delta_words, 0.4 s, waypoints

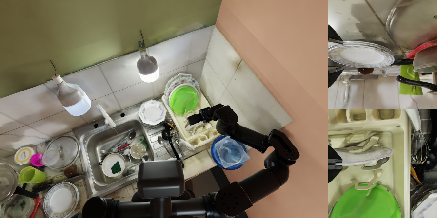R 215 1000 469, -13 95 28, -35 -30 88, 4. L -603 1126 -129, -11 33 94, -3 -94 33, 35. Camera 1194, -1 88 47, 100 2 0

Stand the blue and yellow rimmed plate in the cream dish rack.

R left 1 down 2 away 1 tipaway 0 open 12 L right 0 tipleft 1 open 1
